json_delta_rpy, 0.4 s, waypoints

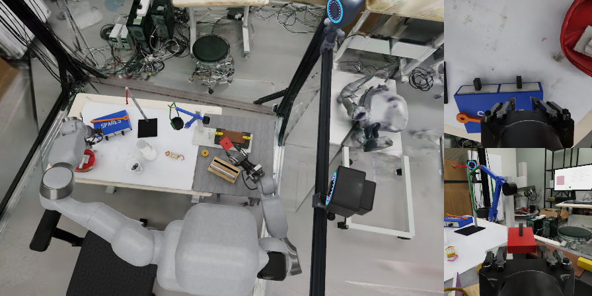R 509 -42 143, 69 70 -18, 71 -70 -3, 52. L 528 710 106, 34 15 -93, -42 91 -1, 28. Camera 62 -32 1294, 36 2 -93, 10 -99 1

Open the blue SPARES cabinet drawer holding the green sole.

{"right": {"position": {"x": 0.0, "y": 0.1, "z": 0.0}, "rotation": {"roll": 0.0, "pitch": 0.0, "yaw": -0.1}, "grip": 0.12}, "left": {"position": {"x": 9.4, "y": -3.6, "z": -14.3}, "rotation": {"roll": 0.5, "pitch": 0.2, "yaw": 1.5}}}
